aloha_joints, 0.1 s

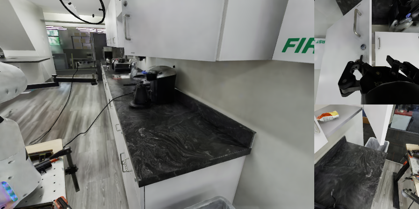R joints -31 -44 47 -113 -1 138 35, 509 263 924, 86 -17 -48, 19 98 -1, 88. Camera 181 -557 707, 51 78 -36, 84 -54 2
[-0.538, -0.771, 0.822, -1.978, -0.012, 2.406, 0.619, 0.99]

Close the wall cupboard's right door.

[-0.800, -0.555, 1.058, -1.752, -0.096, 2.481, 0.647, 1.00]
